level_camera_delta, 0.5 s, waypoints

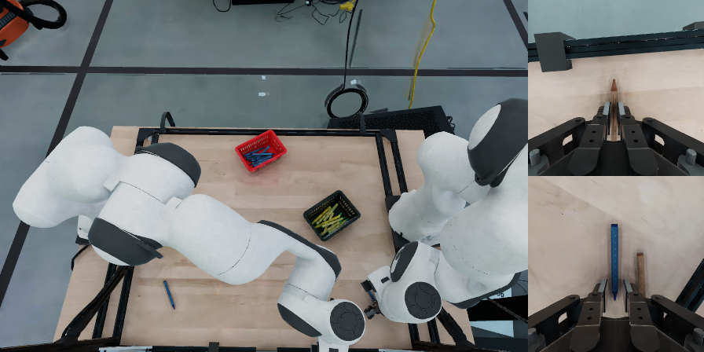R 334 994 56, 6 100 3, 89 -7 45, 18. L 158 984 6, 1 100 0, -100 1 10, 8. Camera 1016, -1 90 44, 100 1 0

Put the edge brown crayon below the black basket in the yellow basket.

R500500500500500500499 L416466560496505510492
